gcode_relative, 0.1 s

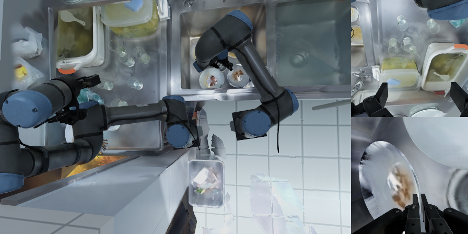R 421 -184 40, -48 -40 -78, 60 50 -63, 6. L 253 413 955, 45 12 -88, 0 99 14, 88. Camera 13 -7 1575, 8 19 -98, -16 -97 -20

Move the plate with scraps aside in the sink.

T1 G91 G1 X0.0 Y0.0 Z-0.9 A0.0 B0.0 C0.0 S0.0
